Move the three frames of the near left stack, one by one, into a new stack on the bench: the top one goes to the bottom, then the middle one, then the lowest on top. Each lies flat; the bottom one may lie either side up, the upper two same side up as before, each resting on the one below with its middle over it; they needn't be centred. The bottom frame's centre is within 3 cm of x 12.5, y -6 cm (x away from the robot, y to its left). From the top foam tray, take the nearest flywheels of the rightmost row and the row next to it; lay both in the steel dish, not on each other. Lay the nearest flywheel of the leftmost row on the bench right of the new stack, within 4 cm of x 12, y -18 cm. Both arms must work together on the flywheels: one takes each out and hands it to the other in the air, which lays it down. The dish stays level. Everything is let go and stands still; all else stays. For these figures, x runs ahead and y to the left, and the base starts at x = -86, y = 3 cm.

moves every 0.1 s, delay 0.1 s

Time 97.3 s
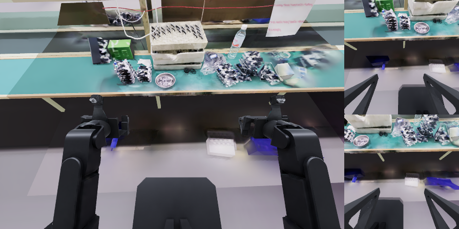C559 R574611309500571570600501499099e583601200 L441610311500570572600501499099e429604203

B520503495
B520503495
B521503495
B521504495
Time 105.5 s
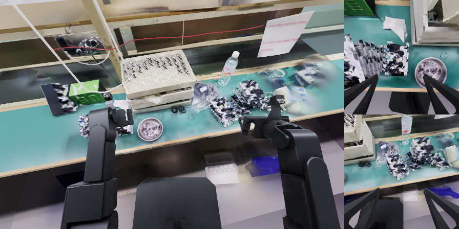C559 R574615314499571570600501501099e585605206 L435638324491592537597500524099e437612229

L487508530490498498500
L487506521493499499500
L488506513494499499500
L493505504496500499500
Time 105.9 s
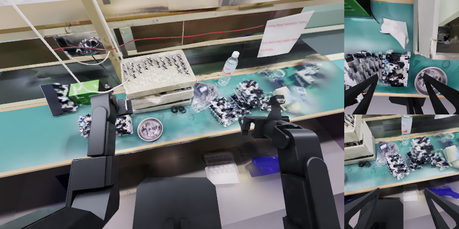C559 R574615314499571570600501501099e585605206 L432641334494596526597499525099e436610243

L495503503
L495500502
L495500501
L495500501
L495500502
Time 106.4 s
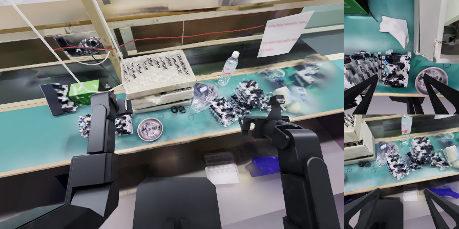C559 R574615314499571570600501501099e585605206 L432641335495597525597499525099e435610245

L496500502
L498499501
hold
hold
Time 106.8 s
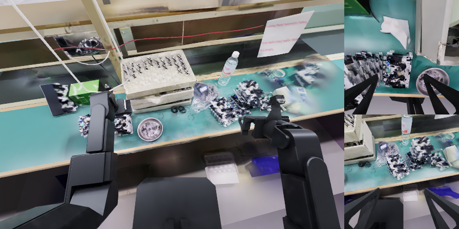C559 R574615314499571570600501501099e585605206 L431642335494597524597499525099e435610245

hold
L499503502
L498507503
L496514504
L496516504
L497514502
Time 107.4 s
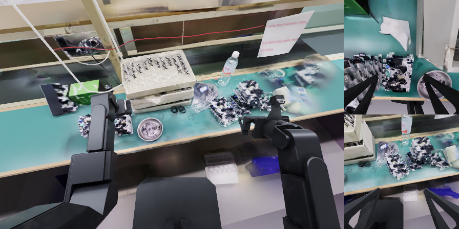C559 R574615314499571570600501501099e585605206 L430645336494597525597499525099e434610246

L499511501
L499509501
L500509501
L500508501
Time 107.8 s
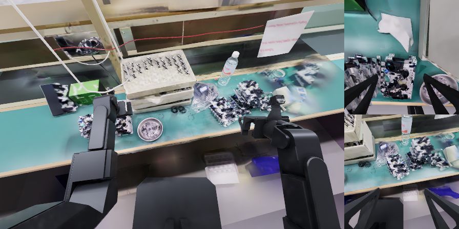C559 R574615314499571570600501501099e585605206 L430649337494597524597499525099e434609246

L500505500
L501505501
L501506501e495498501
L501505500e495498501
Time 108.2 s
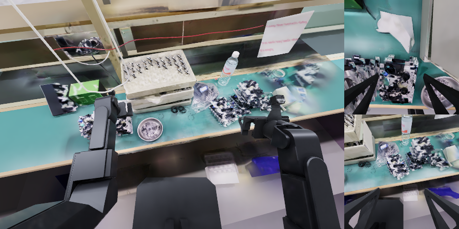C559 R574615314499571570600501501099e585605206 L429652337495597524597499526099e434609247

L500502499
L502501500
L503501500
L503501500
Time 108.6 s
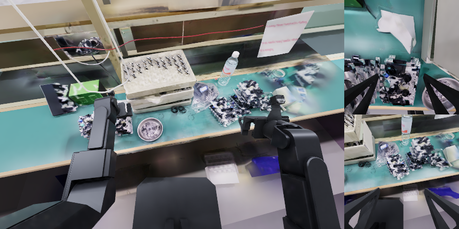C559 R574615314499571570600501501099e585605206 L429652337495597524597499526099e433609247

L503500500
L503500500
hold
hold
hold
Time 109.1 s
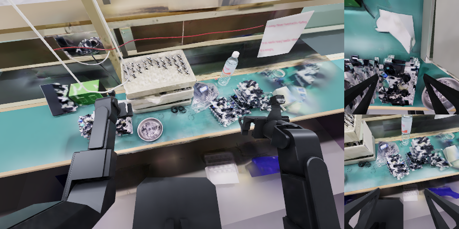C559 R574615314499571570600501501099e585605206 L429653337495597524597499525099e433609247

L501500500500501500462
L501500500500501500462
L500500500500501500475
L500500500500500500482
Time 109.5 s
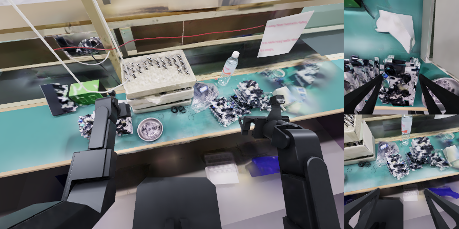C559 R574615314499571570600501501099e585605206 L429653337494597524597499525080e433609247

L500500500500500500482
L500500500500500500482
L501497499
L501494499
L502486497
L503479493
L508476489
L511478483503501501490
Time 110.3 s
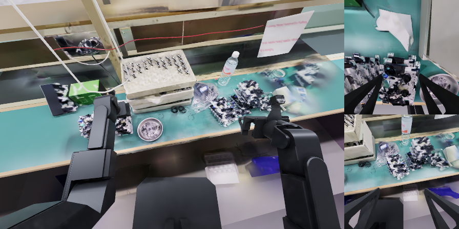C559 R574615314499571570600501501099e585605206 L430649336495597523597499525080e433609246

L515488470501500501490
L518493466501498501490
L521495465502497499490
L517495465502496499490e511504465
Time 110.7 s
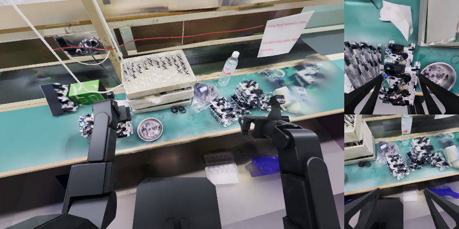C559 R574615314499571570600501501099e585605206 L434645326492597523596501527080e435611238

L509494472502497500490e505502472
L506494480502498500490
L503494491
L503495495
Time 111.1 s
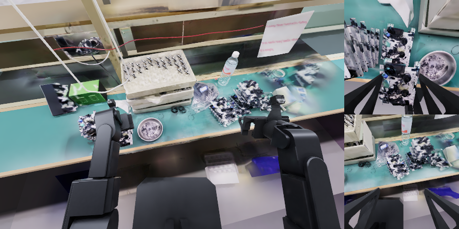C559 R574615314499571570600501501099e585605206 L437645318492597523595501531080e437612229

L501496496
L501496496
L500496496
L500497496
L501498497
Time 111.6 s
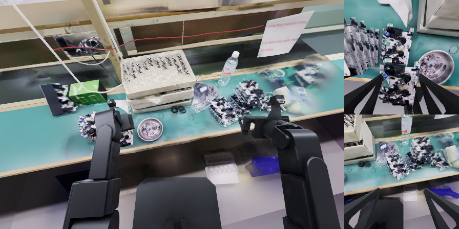C559 R574615314499571570600501501099e585605206 L438645317492597524595500531080e438612228

L501498498
hold
hold
hold
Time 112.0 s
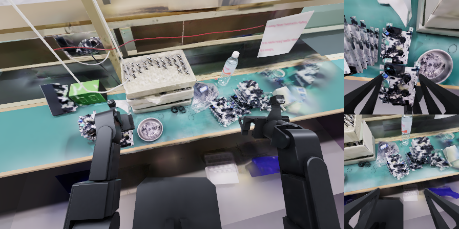C559 R574615314499571570600501501099e585605206 L438644317492597524595500531080e439612227

hold
L504500502
L509500503
L523500508
L533499512
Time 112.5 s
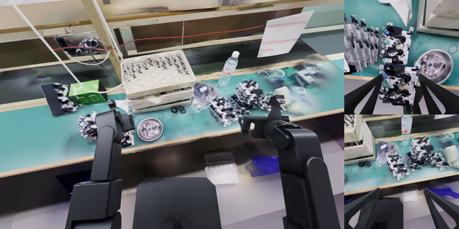C559 R574615314499571570600501501099e585605206 L439644316491597524595501533080e441613228

L549502516
L556501522
L562505523499503499490e528499530
L563508521499503499490e526497530
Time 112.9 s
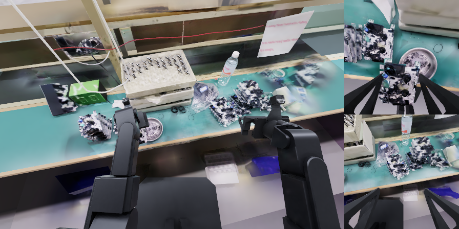C559 R574615314499571570600501501099e585605206 L456645320492597524594500534080e451613232

L560511520499503501490
L562513518
L563514518498503499490e526492532
L559514518498503499490e519490535
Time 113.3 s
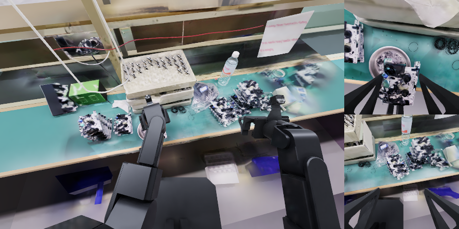C559 R574615314499571570600501501099e585605206 L482649328493597524594498534079e463612242

Re501499500 L534509513499504501490e504493527
L526510511
Re501499500 L517507508e499494519
Re501499500 L513503506e493495519
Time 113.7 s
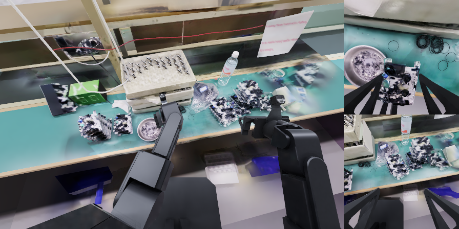C559 R574615314499571570600501501099e585605206 L493653331493597523594498534079e467610250

L517503512500503502490
Re501499500 L510505512e497493521
L513509511
Re500499500 L508504508500502502490e495493519
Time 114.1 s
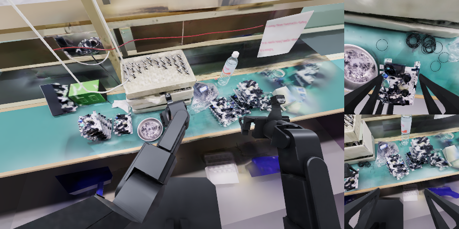C559 R574615314499571570600501501099e585605206 L498654333493597524595498532079e467608256

L510509509
L511509512501503503490
L508513510
L507512505e498492519
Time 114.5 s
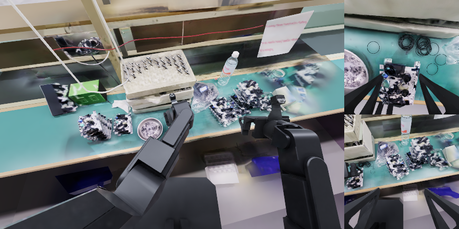C559 R574615314499571570600501501099e585605206 L502658336492597525595500531079e468606261

L503511504e492493519
L497505509501503504490
L490506508
L491505505
